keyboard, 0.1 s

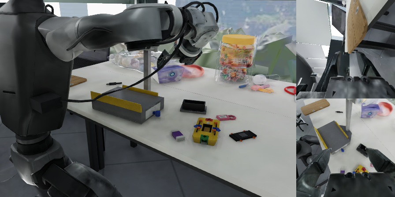R 72 173 674, -30 67 68, 91 0 41, 85. L -484 334 868, 1 11 99, 16 98 -11, 37. Camera 359, 0 38 92, 100 0 0

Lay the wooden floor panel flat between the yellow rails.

L> d1 f3 i1 e1 j1 x1
